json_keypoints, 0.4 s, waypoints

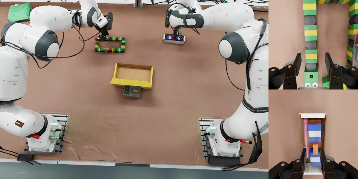R 660 -282 63, 0 0 -100, 99 -12 0, 30. L 651 209 40, -3 -21 -98, -100 5 2, 50. Camera -142 -15 1094, 35 1 -94, 2 -100 -1
{"right": {"points": [659.9, -282.1, 183.1, 635.0, -278.8, 63.1, 684.6, -284.5, 63.1]}, "left": {"points": [654.5, 234.1, 157.8, 616.5, 211.1, 41.0, 686.2, 207.8, 39.8]}}

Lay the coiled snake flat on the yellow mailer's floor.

{"right": {"points": [659.8, -281.8, 183.1, 635.1, -278.8, 63.1, 684.5, -284.5, 63.1]}, "left": {"points": [654.7, 234.1, 139.4, 618.3, 210.2, 22.3, 688.1, 207.3, 22.0]}}
